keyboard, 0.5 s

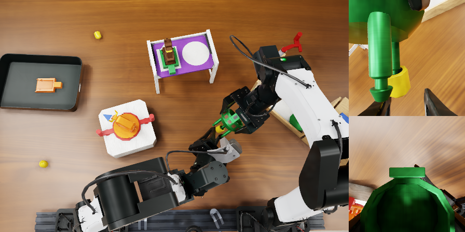R 157 783 235, -44 87 -21, 59 10 -80, 64. L 124 853 214, 38 35 86, 66 55 -51, 33. Camera 903, 0 95 30, 100 0 0

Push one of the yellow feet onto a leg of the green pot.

R> f1 s1 x13 L> a1 r2 w2 x11
